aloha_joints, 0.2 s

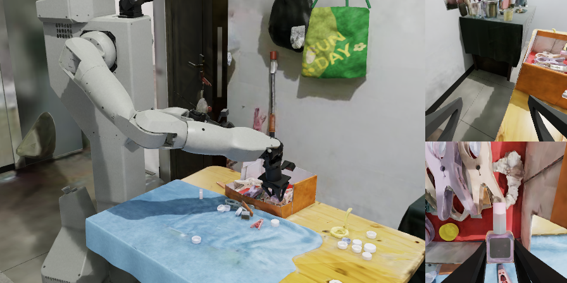R joints -62 -28 80 62 -20 -49 49, 713 -87 70, 10 22 -97, 91 -41 0, 33. L joints -31 3 2 -127 3 25 0, 450 248 155, 95 2 -32, 1 -100 -1, 90. Camera 1060 -1711 889, -32 88 -34, 94 35 0
[-0.534, 0.054, 0.040, -2.215, 0.054, 0.443, -0.009, 1.00, -1.079, -0.486, 1.396, 1.090, -0.350, -0.851, 0.848, 0.37]

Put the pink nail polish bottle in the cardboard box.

[-0.533, 0.053, 0.035, -2.217, 0.051, 0.446, -0.011, 0.99, -1.071, -0.469, 1.397, 1.064, -0.349, -0.835, 0.844, 0.22]
